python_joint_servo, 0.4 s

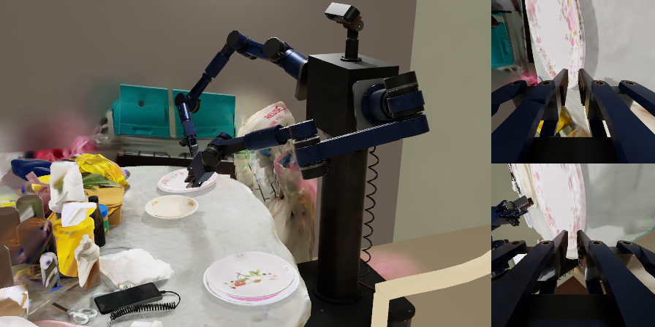R joints 125 -13 71 1 73 -44, 365 -475 57, 1 81 -59, -16 -58 -80, 12. L joints 9 101 -37 65 -24 -52, 464 -227 62, 20 -70 -68, -6 69 -73, 14. Camera 935 1678 851, -32 -88 -34, -94 34 0
right.servo_j([2.180, -0.224, 1.237, 0.022, 1.266, -0.762])
right.gripper.move(0.012)
left.servo_j([0.165, 1.763, -0.653, 1.138, -0.413, -0.905])
left.gripper.move(0.014)

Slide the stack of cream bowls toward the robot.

right.servo_j([2.193, -0.231, 1.236, 0.017, 1.258, -0.742])
right.gripper.move(0.013)
left.servo_j([0.167, 1.712, -0.723, 1.193, -0.400, -0.955])
left.gripper.move(0.013)
